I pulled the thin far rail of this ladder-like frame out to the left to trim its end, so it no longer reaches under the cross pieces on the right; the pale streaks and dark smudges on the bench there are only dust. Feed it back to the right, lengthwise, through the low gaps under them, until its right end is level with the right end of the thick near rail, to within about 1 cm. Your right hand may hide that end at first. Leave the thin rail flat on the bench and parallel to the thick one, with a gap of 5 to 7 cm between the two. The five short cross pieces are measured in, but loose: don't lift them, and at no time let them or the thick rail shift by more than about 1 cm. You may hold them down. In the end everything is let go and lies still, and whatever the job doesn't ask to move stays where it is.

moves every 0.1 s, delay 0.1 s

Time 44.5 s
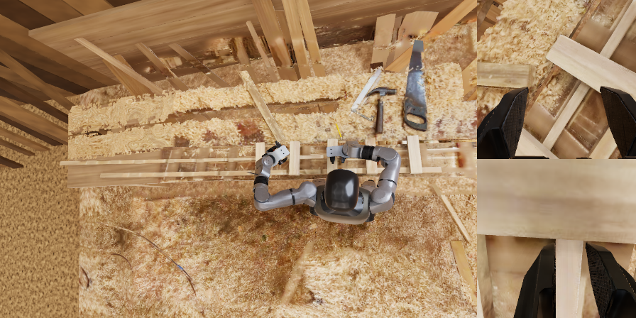C572 R500920301474596492497507600022e547855290 L437888306535584541553519417058e424822249

R500500501500501500487
R509501501
R518501502
R529501501
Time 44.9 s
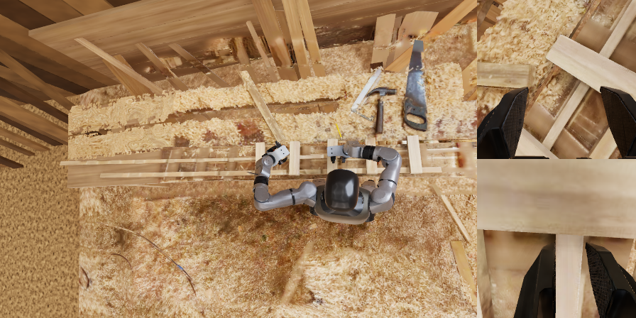C572 R503920301474596492498508600022e549855289 L437888306535584541553519417058e424822249

R532501501
R523500500
R518501500e515501492
R517501500e513501492
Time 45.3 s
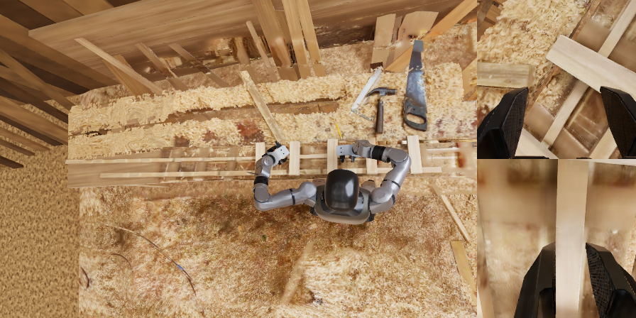C572 R513920301474596492498508600022e557853287 L437888306535584541553519417058e424822249

R517500501
R515500501
R511501501
R510501500
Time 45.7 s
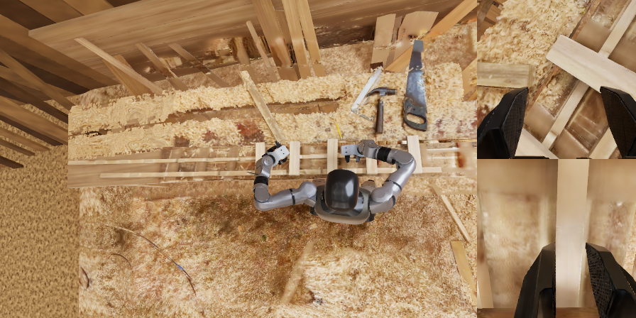C572 R517920301474596492498508600022e560853285 L437888306535584541553519417058e424822249

R509501500
R508501501
R507501501
R507501500
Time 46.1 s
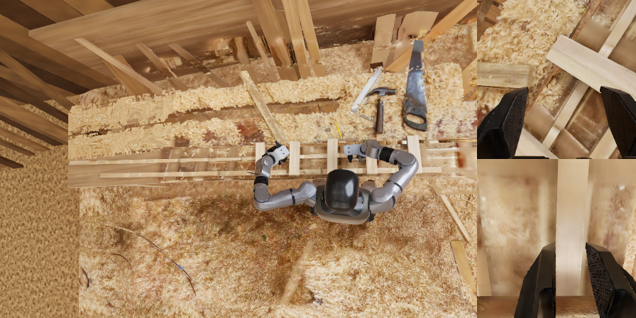C572 R520920301474596492498507600022e562852284 L437888306535584541553519417058e424822249

R508501501
R506501501
R503501501
hold
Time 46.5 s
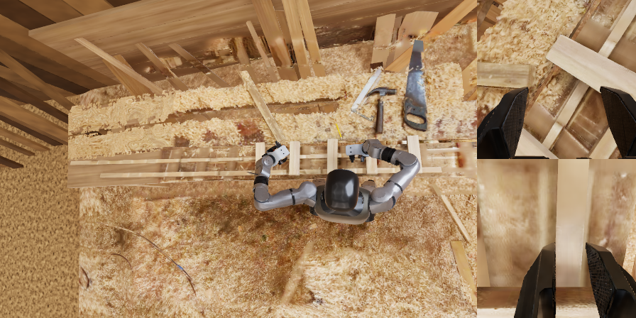C572 R522920301474596492498507600022e563851283 L437888306535584541553519417058e424822249

hold
hold
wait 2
R500500500500501499524
R498499500500501499524
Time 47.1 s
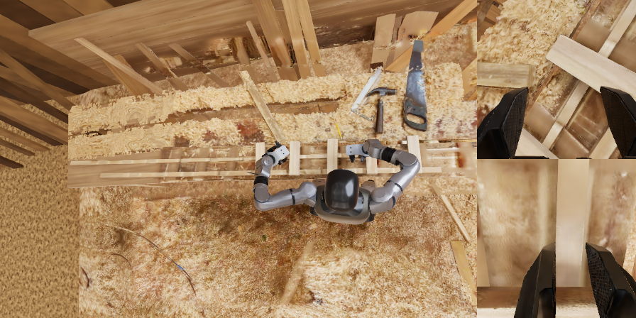C572 R522920301474596492498508600024e563852283 L437888306535584541553519417058e424822249

R486498500500501499517
R474496501
R464496501
R464498503
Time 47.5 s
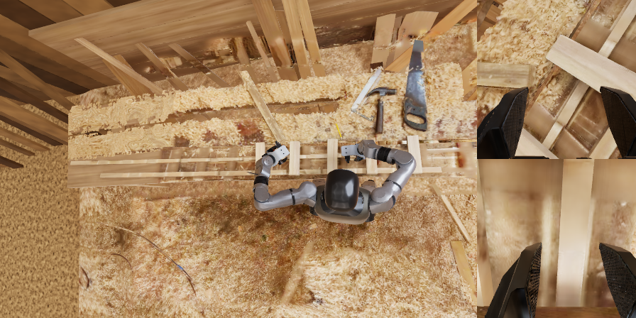C572 R514920301474596491496508600044e558853286 L437888306535584541553519417058e424822249

R472499503
R477499503501503500500
R478500503
R482500503501502500496
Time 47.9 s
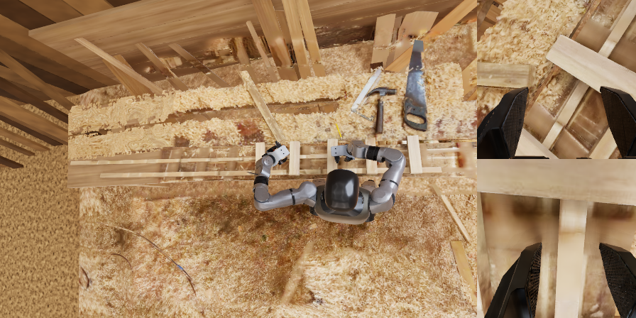C572 R503920301474596492497508600044e550856289 L437888306535584541553519417058e424822249

R491501504
R498501504501502499466
R498500502500501500467
R500500502501501500481
